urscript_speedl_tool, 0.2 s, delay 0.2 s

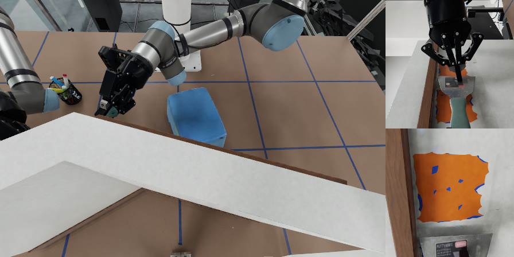R -304 357 89, 76 20 -61, -14 98 15, 0. L -194 347 187, -38 5 -92, 3 100 4, 26. Camera 703, 5 91 42, 100 -5 0

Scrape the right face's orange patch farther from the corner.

speedl(in_tool([0.000, -0.001, 0.007, 0.00, 0.00, 0.00]), a=5) # right
rq_move(255) # right
speedl(in_tool([-0.003, -0.001, 0.005, 0.00, 0.00, 0.00]), a=5) # left
rq_move(254) # left
